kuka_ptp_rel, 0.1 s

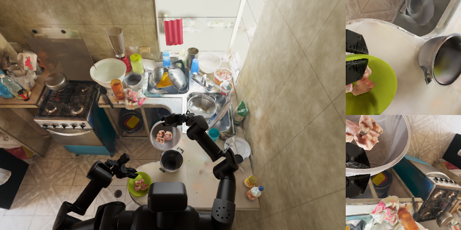R joints -68 -19 52 -75 5 19 62, 639 50 278, 32 66 -68, 85 13 52, 9. L joints 8 56 0 -129 17 57 -61, 336 225 88, 10 -60 -80, -88 -43 21, 6. Camera -86 -39 1411, 57 2 -82, 1 -100 -1

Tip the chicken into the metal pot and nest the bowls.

R: PTP_REL {A1 2.87, A2 -3.41, A3 -0.89, A4 -7.07, A5 0.76, A6 1.36, A7 -2.46}
R: GRIP(0.0)
L: GRIP(0.0)
